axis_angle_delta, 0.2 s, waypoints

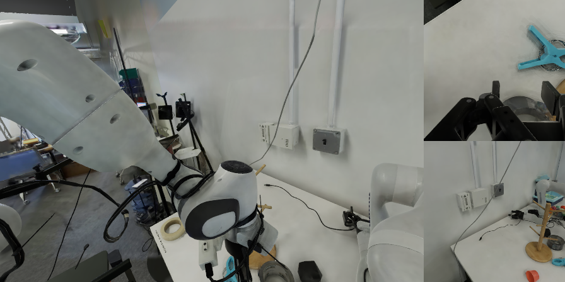R 496 -152 123, -6 3 -100, 49 87 0, 52. Camera 317 -420 641, 48 81 -32, 82 -55 -15

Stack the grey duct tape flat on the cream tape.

position: 2.7 -2.1 -0.7; rotation: -0.12 -0.19 -0.97 4.5
